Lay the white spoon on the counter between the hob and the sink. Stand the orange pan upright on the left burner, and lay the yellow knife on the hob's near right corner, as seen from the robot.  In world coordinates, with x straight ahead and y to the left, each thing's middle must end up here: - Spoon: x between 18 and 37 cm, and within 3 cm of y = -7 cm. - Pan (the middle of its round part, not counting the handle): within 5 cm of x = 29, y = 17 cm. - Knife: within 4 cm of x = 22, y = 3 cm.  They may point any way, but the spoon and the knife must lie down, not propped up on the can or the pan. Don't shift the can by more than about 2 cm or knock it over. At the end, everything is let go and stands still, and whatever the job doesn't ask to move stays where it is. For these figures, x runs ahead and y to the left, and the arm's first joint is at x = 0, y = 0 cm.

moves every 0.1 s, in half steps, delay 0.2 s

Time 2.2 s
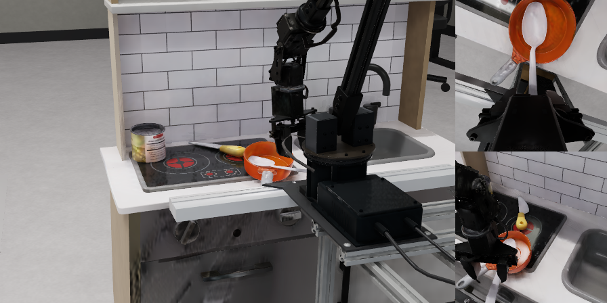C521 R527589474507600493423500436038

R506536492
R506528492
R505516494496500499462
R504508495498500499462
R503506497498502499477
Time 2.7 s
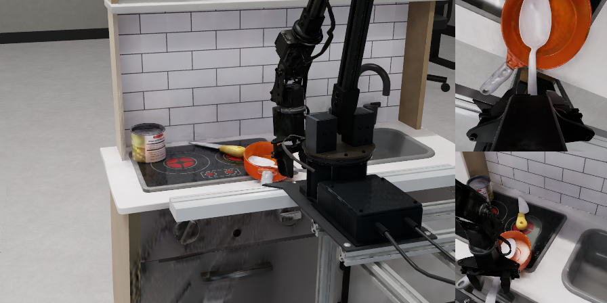C521 R528596473508599491424500436023

R503504497498502499486
R501504496498502499486
R500504497497500500487
R501490498
R501476496500502500490
R497458500508502506490
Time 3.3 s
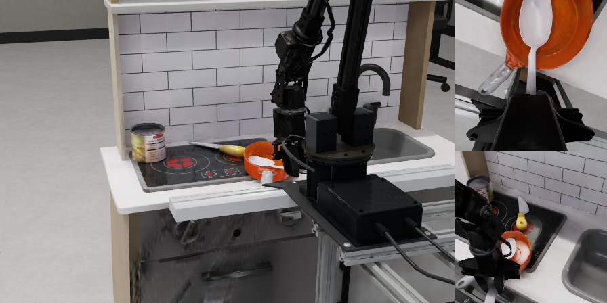C521 R528596473508599491424500435014

R494444508516502513490
R494444508516502513490
R492450507514504511490
R491470508508504509490
R491484508505502507490
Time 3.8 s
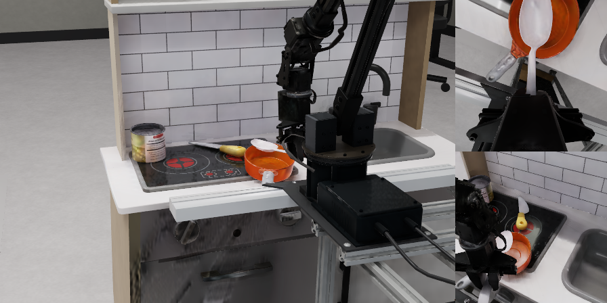C521 R529586472505600495424501435014

R493492505
R493492505
R495494503
R495494503
R496494502
R496496502
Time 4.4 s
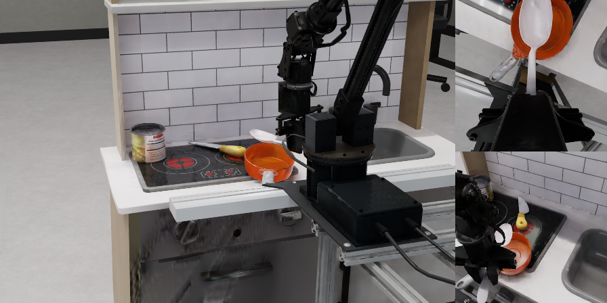C521 R528585473503600497424500435014

hold
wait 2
R504502527502506501490
R508506553503512503490
R515514587505530504490
R518520605506544505490
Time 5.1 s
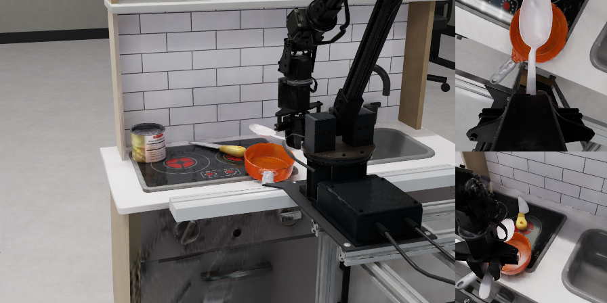C521 R528584476501600499423500437014

R522522616506548505490
R522524619506550505490
R519538603503534503490
R516552585500516500490
R511564547497508500490
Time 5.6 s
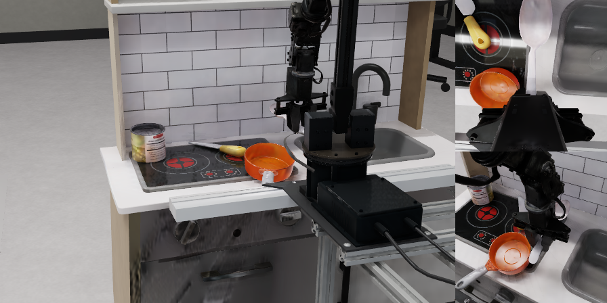C521 R532588505497600508406500467014

R507570523
R505560504
R503548500
R501530498
R502522494
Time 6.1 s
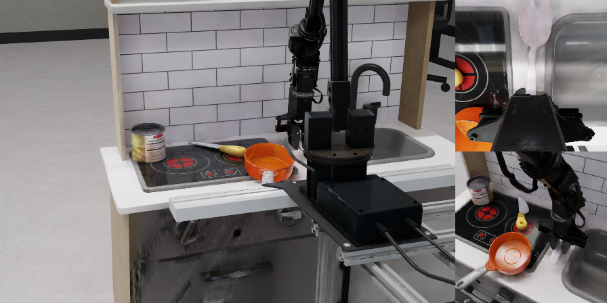C521 R533599513497600507404500472014

R501514496498500499514
R501510496498500499510
R501508496498500499508
R501508496
R501510496
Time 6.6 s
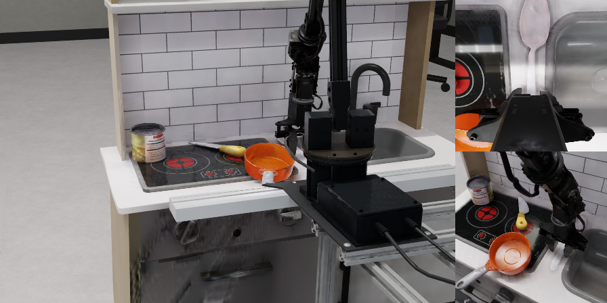C521 R533601513497600508404500472023

R501508496
R501506496
R501504498
hold
hold
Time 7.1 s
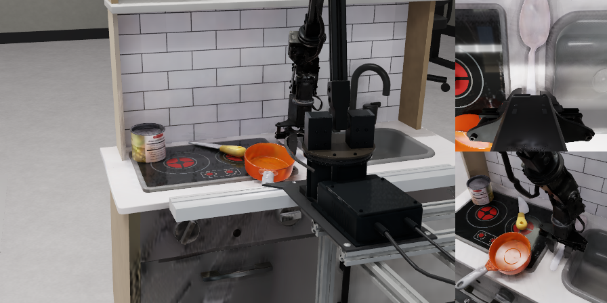C521 R533602513497600507404500472023

hold
hold
R501472498
R501444496
R495410481499508502505
R491388470500518503505
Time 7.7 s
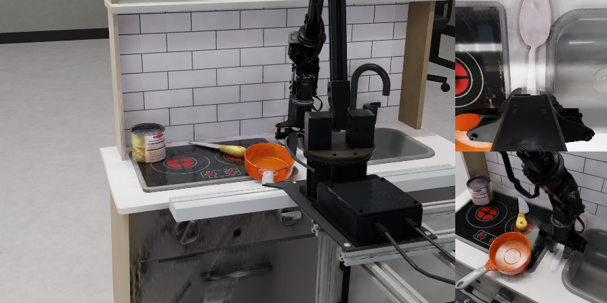C521 R533599512497600505404499472023

R472426433499526504509
R455472399496530505506
R446504379491526505509
R446510386494522508506
R451510401497516507506
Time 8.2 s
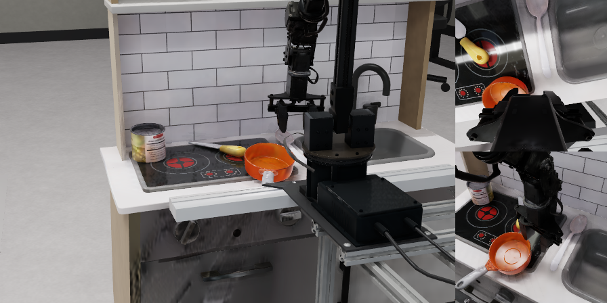C521 R527587494496600501400496498035

R457508413499512507500
R463506434501508506500
R470504445
R481500469
R490498487
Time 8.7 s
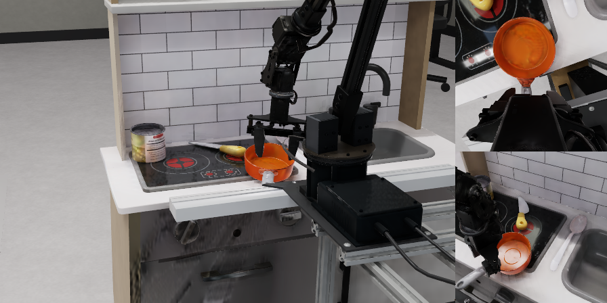C521 R518590474493600499401493511040

R497498497
hold
hold
hold
hold
